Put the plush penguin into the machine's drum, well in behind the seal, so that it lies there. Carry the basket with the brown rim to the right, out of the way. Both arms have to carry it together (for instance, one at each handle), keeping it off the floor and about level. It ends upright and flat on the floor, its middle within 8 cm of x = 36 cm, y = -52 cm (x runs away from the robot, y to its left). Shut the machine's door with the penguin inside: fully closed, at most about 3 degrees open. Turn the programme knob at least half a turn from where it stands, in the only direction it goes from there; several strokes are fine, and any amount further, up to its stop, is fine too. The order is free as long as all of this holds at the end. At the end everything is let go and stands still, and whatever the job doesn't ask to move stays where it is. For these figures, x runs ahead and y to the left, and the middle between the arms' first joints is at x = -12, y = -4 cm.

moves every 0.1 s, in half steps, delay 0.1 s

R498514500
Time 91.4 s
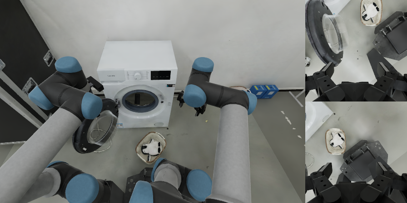C551 R549659360501600499577499436085 L424655357499600502576502434085

R496528502500498502500
R492564502500498506500
R488590505498496508500
R486624505498496510492
R484638505499494512492
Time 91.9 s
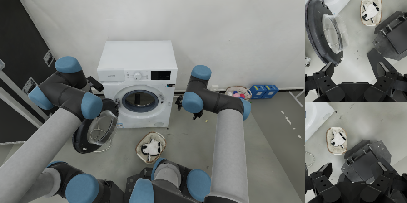C551 R548670362497600499578502437084 L424655357499600502576502434085

R482648505501494512489
R482646505501494512500
R482648503501496512492
R482648501501494514495
R482648501501494516492
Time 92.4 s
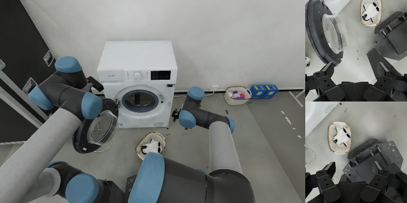C551 R544703363488599500580510441070 L424655357499600502576502434085

R484646501499494516500
R482646499497496516492
R482646497497494516500
R478646495499494516492
R478646495499494516495
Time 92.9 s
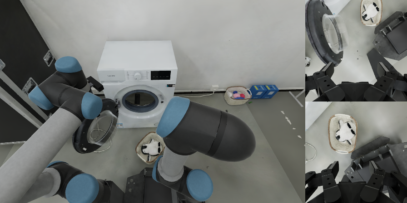C551 R541736365476597500581520445060 L424655357499600502576502434085

R472646495499494514491
R470644497501494512495
R464642498502494508491
R462640498504494504500
R454638496502492500493
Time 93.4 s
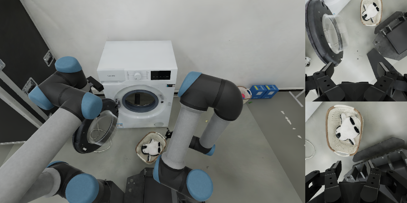C551 R534769365468595500582528449048 L424655357499600502576502434085

R448638497502490496500
R440632497499488488500
R436632493499486484500
R426624496497484476500
R420620496495484470500
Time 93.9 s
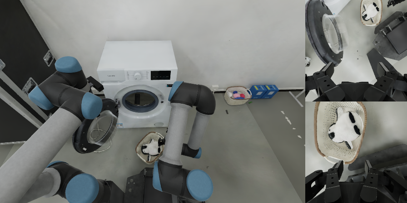C551 R522799366476597499588522457043 L424655357499600502576502434085

R410610504492484462500
R408606505492482458500
R412592508492484458500
R420580506492484458500
R442556503493490470500
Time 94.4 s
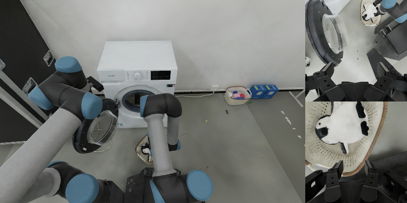C551 R502823369506600493595492469043 L424655357499600502576502434085

R462538498495492478500
R486518495498498490500
R496510494
R504504492
R504504492
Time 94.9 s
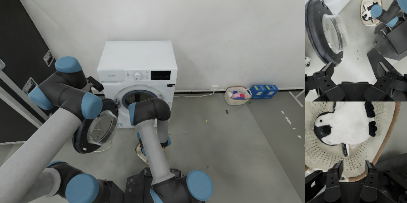C551 R495829370519598492594480473043 L424655357499600502576502434085

R502502492
R502502492
R502502494
R502502496
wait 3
R500512498
R500524498
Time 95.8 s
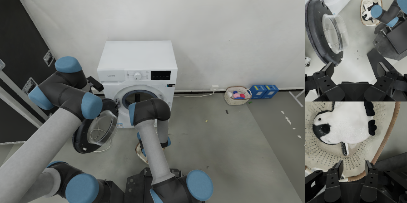C551 R495830369519598491594479473043 L424655357499600502576502434085

R496554496498504498500
R494574498
R490600498500506498500
R490612498
R490618498500502498500
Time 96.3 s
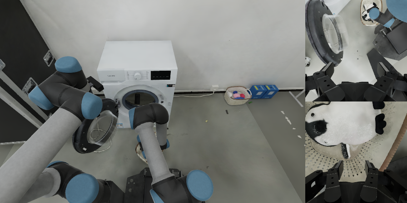C551 R494845368520597490593478471043 L424655357499600502576502434085

R492614500
R496600502498500494500
R500588502498500490500
R504566502495500486500
R506552500495500484500
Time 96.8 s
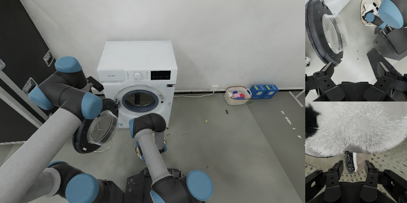C551 R494869368524596488592473471043 L424655357499600502576502434085

R504530500497500488500
R502520502500500492500
R500508502
R498504502
hold
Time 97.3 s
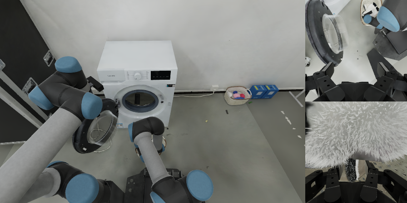C551 R495875368531594486590466472043 L424655357499600502576502434085

hold
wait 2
R498500502500500500460
R498500502500500500460
R500500502500500500460
R500500500500500500474
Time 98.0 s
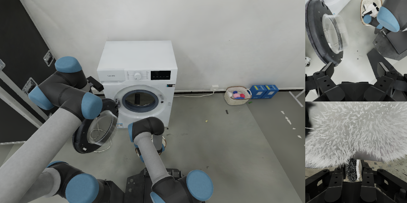C551 R494875368531594486590466472020 L424655357499600502576502434085

R500500500500500500485
R500500500500500500486
R500500500500500500487
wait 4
R500496500
R500492500
R500478502
R498466504
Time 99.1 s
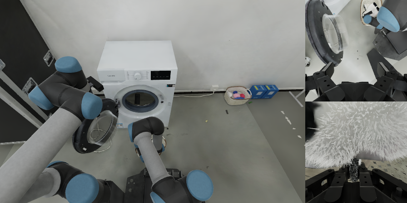C551 R495874367531594486590466472013 L424655357499600502576502434085

R498440506
R496422508
R497398510
R497386510
R496376508
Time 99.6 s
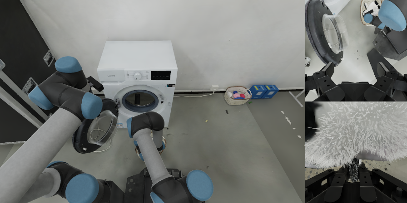C551 R495859367532594485590465472013 L424655357499600502576502434085

R496376508
R496388508
R498398508
R498426506
R498448506
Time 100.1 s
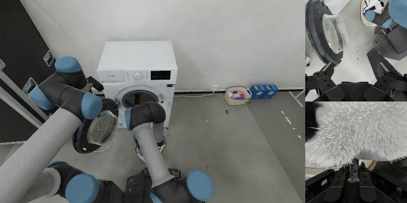C551 R495835367531594486590466472013 L424655357499600502576502434085

R498476504
R498486504
R498494504
R498494504
R498494504
R498496504
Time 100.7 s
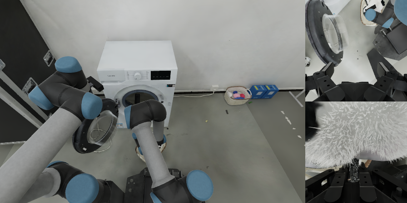C551 R495830368531594486590466472013 L424655357499600502576502434085

hold
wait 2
R497492510504498502490
R491486520506496506490
R480468545515488511490
R471454564521482515490
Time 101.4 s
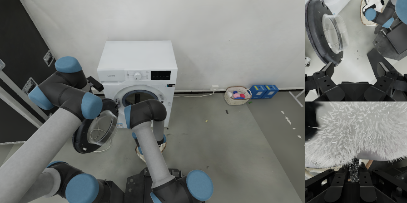C551 R493828370530595489591469472013 L424655357499600502576502434085

R460438584531476518490
R457430594535474520490
R455426600537472522490
R455426602537472522490
R455426602537472522490
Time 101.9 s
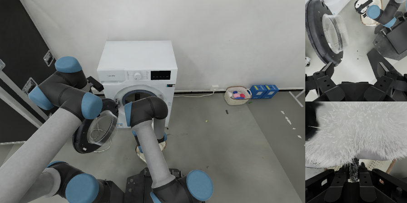C551 R484814390514597518598489486013 L424655357499600502576502434085

R457426604537472520490
R459428606537470522490
R461430608537470524490
R465434612537470526490
R470440614537472524490
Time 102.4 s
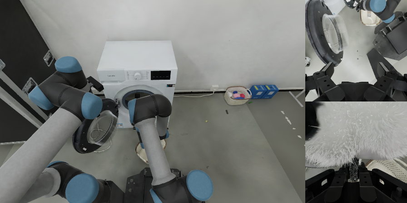C551 R474797414489588547599508509013 L424655357499600502576502434085

R474454617535478524490
R478462619531484524490
R482476623527494525490
R484484625525500525490
R484494627521508523490
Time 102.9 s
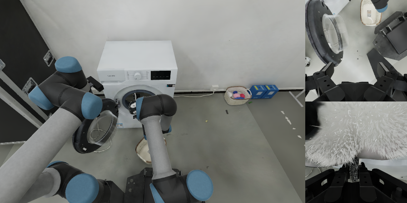C551 R467785442466568565594523526013 L424655357499600502576502434085

R486498627519510523490
R486500627515514521490
R486502625513516521490
R488506623507520524490
R488512619501522526490
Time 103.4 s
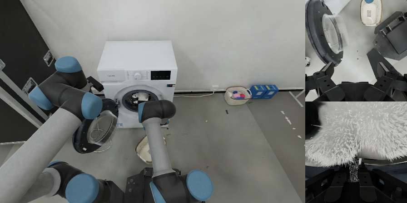C551 R463782473462551577591536521013 L424655357499600502576502434085

R491524601489522529490
R494532582479520529490
R499540554473516527490
R502542536471512525490
R505542518473510521490
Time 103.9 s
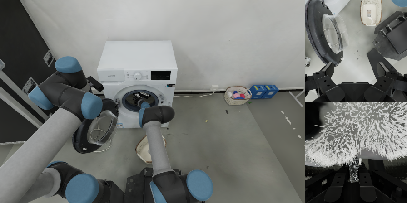C551 R461786493463552577582557502013 L424655357499600502576502434085

R506540510475508519490
R506540504479506515490
R506538502481506513490
R506536500483506513490
R506534498483506513490
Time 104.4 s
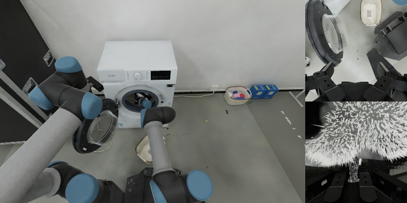C551 R461792496459559570574566487013 L424655357499600502576502434085

R504532498485504511490
R504530498486504509490
R504524498490502506490
R506520498494502504490
R506516498
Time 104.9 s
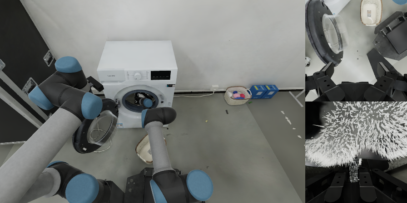C551 R461796496457562565568570478013 L424655357499600502576502434085

R506514496
R506512496
R504512498
R504508498
R502506498
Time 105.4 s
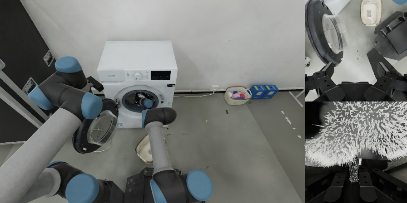C551 R461797496457563565567570477013 L424655357499600502576502434085

hold
hold
hold
hold
R500500500500500500514
hold
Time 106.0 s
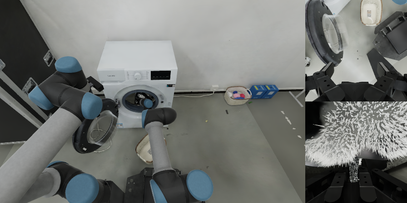C551 R462798496457563565567570477013 L424655357499600502576502434085

hold
R500500500500500500491
R500500500500500500486
R500500500500500500488
hold
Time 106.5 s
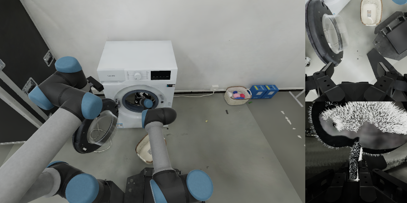C551 R462798496457563565567570477015 L424655357499600502576502434085

hold
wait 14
R500500500500500500504
hold
hold
hold
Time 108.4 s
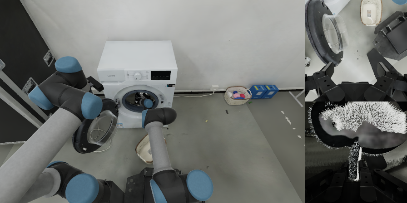C551 R462798496457563565567570477017 L424655357499600502576502434085

hold
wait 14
R500500500500500500508
R500500500500500500508
R500500500500500500507
hold
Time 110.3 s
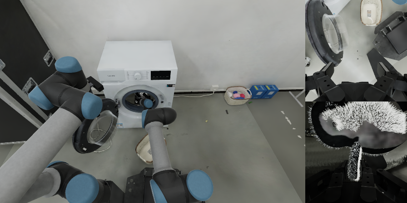C551 R462798496457563565567570477025 L424655357499600502576502434085

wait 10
R502496496 L504514502498496500500
R502492492504502498500 L508528502498492498500
R507482480512506497500 L516566505494484496500
R509470474518510495500 L524592507492478494500
R510458455520518497500 L532624508488468495491
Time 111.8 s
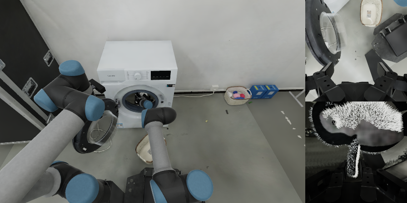C551 R463797493459561568568570478025 L426662357500600500580500440085

R509450443520524497500 L536636508486464493491
R512444423516536501500 L538648508486462493488
R516442411510540503500 L540648508486462493500
R523448401498546510507 L542648506486462497492
R531456396491546514507 L546646504486462497500
